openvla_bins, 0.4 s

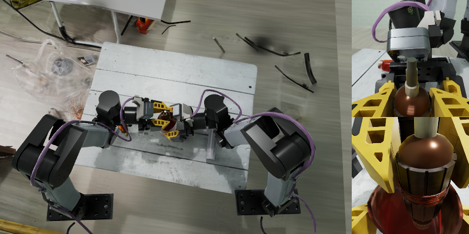R -30 23 838, -98 8 20, 0 -94 35, 65. L -31 -3 792, 99 2 10, 1 95 -30, 33. Camera 874, 1 -27 -96

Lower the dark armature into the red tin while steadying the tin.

128 128 128 128 128 129 67 126 133 138 123 127 129 0
